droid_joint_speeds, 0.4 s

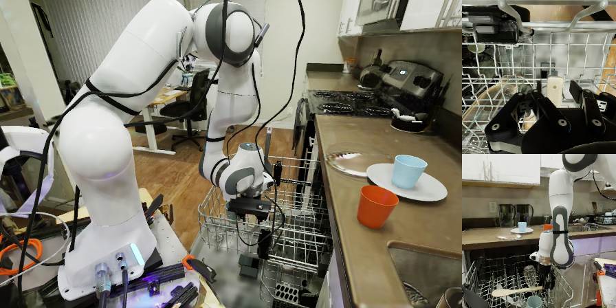R joints -3 42 -1 -143 -8 191 -34, 427 -9 -232, 8 1 -100, -62 78 -5, 54. Camera -24 -490 410, 52 72 -46, 81 -59 0

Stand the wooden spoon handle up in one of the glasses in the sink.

[0.00, 0.00, 0.00, 0.00, 0.00, 0.00, 0.00, 0.44]
